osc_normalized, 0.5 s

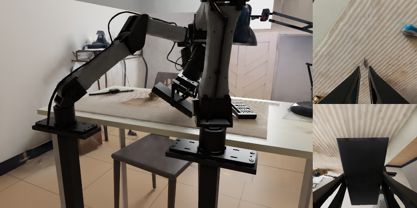R 199 -71 72, 0 47 -88, -99 -10 -5, 71. L 448 -55 33, 11 -12 -99, -71 -70 1, 22. Camera -556 -332 279, 88 39 -27, 41 -91 0

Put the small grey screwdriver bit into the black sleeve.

[0.000, 0.000, 0.000, 0.000, 0.000, 0.000, 0.39, 0.012, 0.005, -0.030, 0.029, 0.029, -0.011, 0.58]
